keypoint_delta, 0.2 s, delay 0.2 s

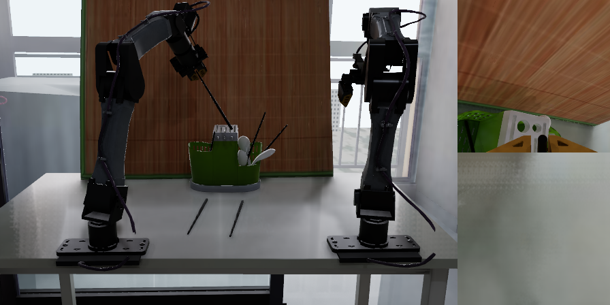R 371 187 1228, -3 90 44, 100 2 2, 93. L -94 125 1398, 28 63 72, 85 -51 11, 5. Camera 483, 0 26 97, 100 0 0

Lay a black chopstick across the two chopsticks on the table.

R500500500 L503533458478539472488532465
